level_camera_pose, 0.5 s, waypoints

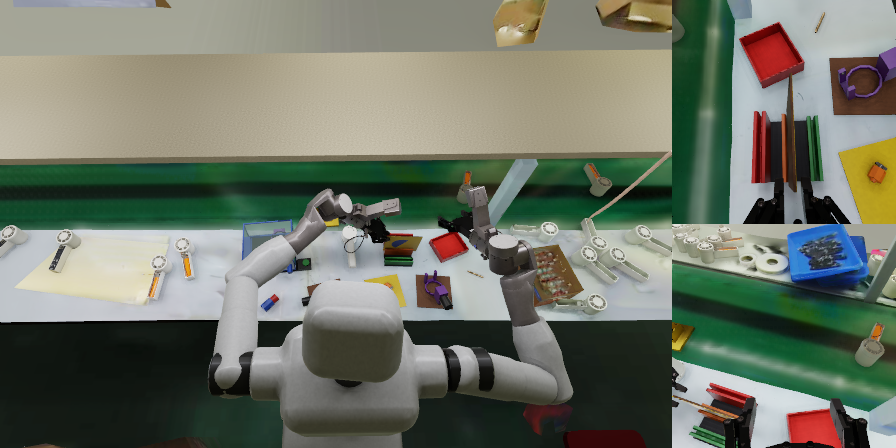R 355 971 617, -22 57 79, 96 -1 28, 70. L 168 1094 618, 66 75 2, -2 4 -100, 16. Camera 1234, 0 85 52, 100 0 0
R589743404478557579596499528070 L542774405566575502498504400016

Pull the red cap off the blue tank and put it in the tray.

L532766402564576504501504400046
